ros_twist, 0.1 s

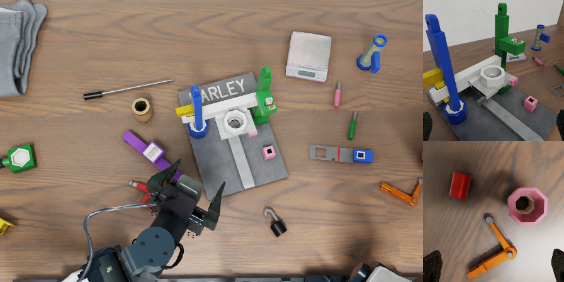R 221 -438 112, 19 -24 -95, -90 -44 -7, 81. L 206 60 190, 86 -47 -20, -48 -88 1, 90. Camera 22 38 925, 33 0 -95, 0 -100 0

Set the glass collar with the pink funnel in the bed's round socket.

right_twist: {linear: {x: -0.016, y: -0.020, z: -0.005}, angular: {x: -0.08, y: 0.06, z: -0.03}}
right_gripper: {position: 0.081}
left_twist: {linear: {x: 0.000, y: 0.000, z: 0.000}, angular: {x: 0.00, y: 0.00, z: 0.00}}
left_gripper: {position: 0.091}
